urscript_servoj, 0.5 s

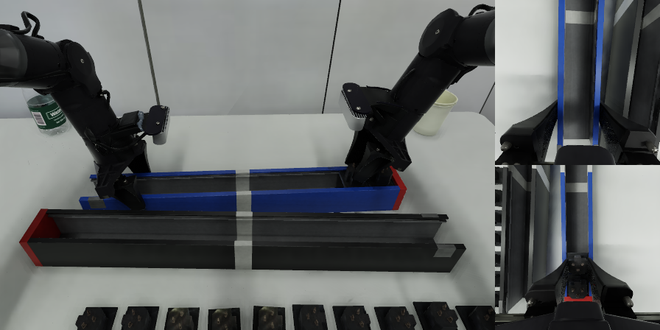R joints 5 125 -96 22 67 -96, 427 -189 76, -1 36 -93, 100 4 0, 32. L joints -11 123 -90 -17 60 87, 411 170 43, -2 -27 -96, -100 -3 3, 62. Camera 8 -5 435, 76 -1 -65, -1 -100 0
servoj([0.0788, 2.1748, -1.6794, 0.3895, 1.1687, -1.6816]) # right
rq_move(174) # right
servoj([-0.1884, 2.1555, -1.5776, -0.3048, 1.0452, 1.5141]) # left
rq_move(97) # left

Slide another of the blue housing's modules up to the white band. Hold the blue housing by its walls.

servoj([0.2650, 2.2304, -1.7495, 0.3852, 1.1254, -1.4969]) # right
rq_move(201) # right
servoj([-0.1888, 2.1510, -1.5810, -0.3102, 1.0422, 1.5174]) # left
rq_move(124) # left
